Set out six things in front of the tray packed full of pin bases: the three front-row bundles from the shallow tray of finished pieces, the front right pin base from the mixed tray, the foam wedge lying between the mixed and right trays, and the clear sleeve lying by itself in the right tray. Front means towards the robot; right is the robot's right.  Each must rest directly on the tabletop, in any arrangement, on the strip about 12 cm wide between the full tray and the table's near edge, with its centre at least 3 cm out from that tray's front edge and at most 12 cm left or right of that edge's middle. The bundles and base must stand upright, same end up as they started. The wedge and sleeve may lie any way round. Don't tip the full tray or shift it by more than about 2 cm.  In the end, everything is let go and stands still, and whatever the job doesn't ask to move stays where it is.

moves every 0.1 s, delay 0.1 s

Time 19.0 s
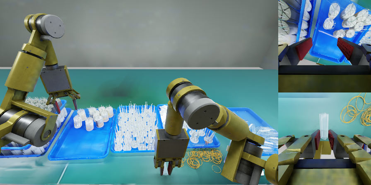C532 R527628316501600501600499503022e587584316 L421596369500600501593500537064e411564320 E500532

R501513499
R501507499500500499514
R500502500500500499514
R500500500500500500512
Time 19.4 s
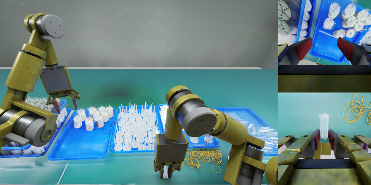C532 R528632316501600500600499503031e588587315 L421596369500600501593500537064e411564320 E500532

hold
hold
hold
hold
R501481501500503500525
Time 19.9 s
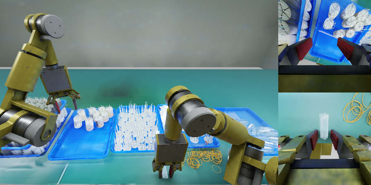C532 R528632316501600500600499503033e587585316 L421596369500600501593500537064e411564320 E500532

R501461501500507500525
R504453506500507501519
R509453511500504501500
R516453517e515454510
